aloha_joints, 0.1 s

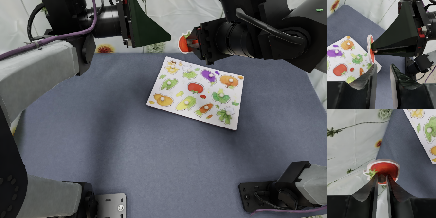R joints 39 76 70 -37 22 103, 324 -31 245, 75 13 -64, -61 -22 -76, 13. L joints -7 87 54 31 74 -32, 321 39 271, 15 -99 -1, -83 -13 54, 19. Camera -25 77 565, 48 -7 -88, -8 -100 4
[-0.121, 1.513, 0.951, 0.548, 1.297, -0.561, 0.22, 0.678, 1.334, 1.223, -0.653, 0.375, 1.799, 0.14]

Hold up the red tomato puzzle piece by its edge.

[-0.137, 1.538, 0.978, 0.552, 1.258, -0.562, 0.23, 0.684, 1.269, 1.187, -0.562, 0.422, 1.857, 0.00]
